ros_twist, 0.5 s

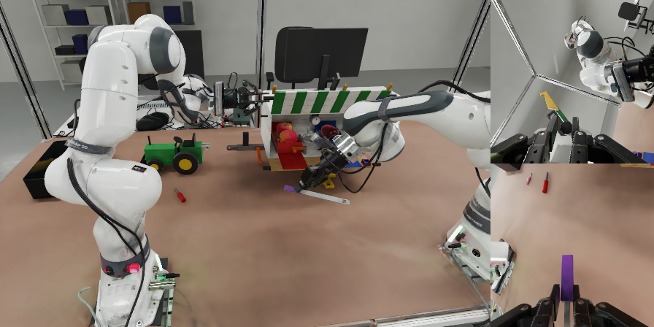R 172 6 157, 0 68 -74, 45 -66 -60, 16. L 427 85 382, -57 -80 20, -36 3 -93, 19. Camera -546 287 723, 84 -11 -53, -13 -99 1

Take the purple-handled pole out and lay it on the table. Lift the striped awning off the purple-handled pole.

right_twist: {linear: {x: -0.006, y: 0.020, z: -0.092}, angular: {x: -0.08, y: -0.68, z: 0.88}}
right_gripper: {position: 0.000}
left_twist: {linear: {x: 0.001, y: -0.001, z: 0.001}, angular: {x: 0.00, y: 0.00, z: 0.00}}
left_gripper: {position: 0.019}
